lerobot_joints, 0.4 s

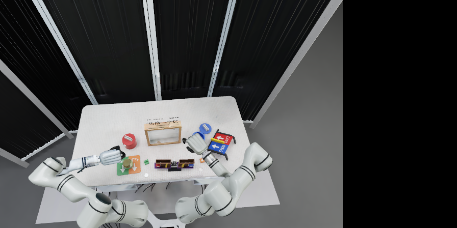R joints 41 -68 -13 -120 -86 90 -35, 338 -143 209, 17 62 -77, 68 49 54, 21, tips -15 98 108, -32 117 133, -29 87 77, -41 86 60, -60 81 54. L joints -43 -62 16 -68 130 90 42, 345 249 164, 52 -10 -85, -19 -98 0, 22, tips 16 95 110, 41 114 137, 36 84 80, 49 85 63, 64 81 53. Camera -121 -46 1233, 55 -2 -83, -6 -100 -1
{"right_j1.pos": 41.0, "right_j2.pos": -67.6, "right_j3.pos": -13.2, "right_j4.pos": -119.6, "right_j5.pos": -86.1, "right_j6.pos": 90.0, "right_j7.pos": -35.5, "right_grip.pos": 20, "right_thumb_x.pos": -15.4, "right_thumb_y.pos": 97.7, "right_thumb_z.pos": 107.9, "right_index_x.pos": -32.0, "right_index_y.pos": 116.9, "right_index_z.pos": 132.9, "right_middle_x.pos": -28.6, "right_middle_y.pos": 86.8, "right_middle_z.pos": 77.4, "right_ring_x.pos": -40.9, "right_ring_y.pos": 85.9, "right_ring_z.pos": 60.0, "right_little_x.pos": -59.8, "right_little_y.pos": 80.7, "right_little_z.pos": 54.5, "left_j1.pos": -42.9, "left_j2.pos": -62.2, "left_j3.pos": 15.7, "left_j4.pos": -68.1, "left_j5.pos": 130.4, "left_j6.pos": 89.7, "left_j7.pos": 42.0, "left_grip.pos": 22, "left_thumb_x.pos": 15.9, "left_thumb_y.pos": 95.1, "left_thumb_z.pos": 109.6, "left_index_x.pos": 41.3, "left_index_y.pos": 114.1, "left_index_z.pos": 137.0, "left_middle_x.pos": 35.5, "left_middle_y.pos": 84.2, "left_middle_z.pos": 80.4, "left_ring_x.pos": 48.5, "left_ring_y.pos": 85.3, "left_ring_z.pos": 63.3, "left_little_x.pos": 64.3, "left_little_y.pos": 81.2, "left_little_z.pos": 53.4}

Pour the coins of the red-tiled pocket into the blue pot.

{"right_j1.pos": 38.4, "right_j2.pos": -67.9, "right_j3.pos": -19.8, "right_j4.pos": -119.5, "right_j5.pos": -102.5, "right_j6.pos": 91.2, "right_j7.pos": -49.7, "right_grip.pos": 17, "right_thumb_x.pos": -15.6, "right_thumb_y.pos": 97.3, "right_thumb_z.pos": 108.5, "right_index_x.pos": -32.0, "right_index_y.pos": 117.2, "right_index_z.pos": 133.0, "right_middle_x.pos": -28.6, "right_middle_y.pos": 86.8, "right_middle_z.pos": 77.4, "right_ring_x.pos": -40.9, "right_ring_y.pos": 85.9, "right_ring_z.pos": 60.0, "right_little_x.pos": -59.9, "right_little_y.pos": 80.7, "right_little_z.pos": 54.5, "left_j1.pos": -42.9, "left_j2.pos": -62.3, "left_j3.pos": 15.7, "left_j4.pos": -68.1, "left_j5.pos": 130.4, "left_j6.pos": 89.7, "left_j7.pos": 42.0, "left_grip.pos": 25, "left_thumb_x.pos": 15.6, "left_thumb_y.pos": 95.4, "left_thumb_z.pos": 108.9, "left_index_x.pos": 41.3, "left_index_y.pos": 114.0, "left_index_z.pos": 137.0, "left_middle_x.pos": 35.5, "left_middle_y.pos": 84.2, "left_middle_z.pos": 80.4, "left_ring_x.pos": 48.5, "left_ring_y.pos": 85.3, "left_ring_z.pos": 63.3, "left_little_x.pos": 64.2, "left_little_y.pos": 81.2, "left_little_z.pos": 53.3}
